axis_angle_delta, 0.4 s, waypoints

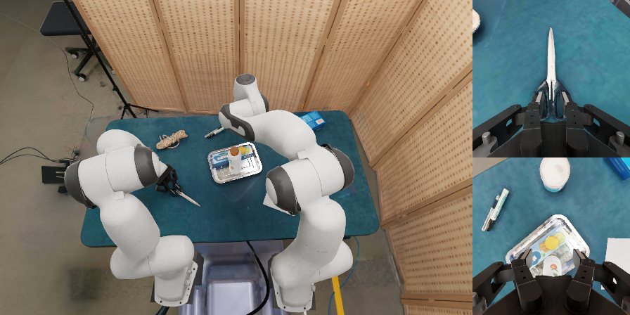R 581 -27 205, 0 0 -100, -35 -94 0, 60. L 348 309 29, -26 -43 -87, -86 51 0, 26. Camera -87 -29 1203, 46 3 -88, 4 -100 -1

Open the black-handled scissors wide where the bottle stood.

right position: 0.0 0.0 0.0; gripper: 6.0
left position: 0.1 0.1 -0.4; rotation: -0.02 -0.85 -0.52 0.1; gripper: 2.4
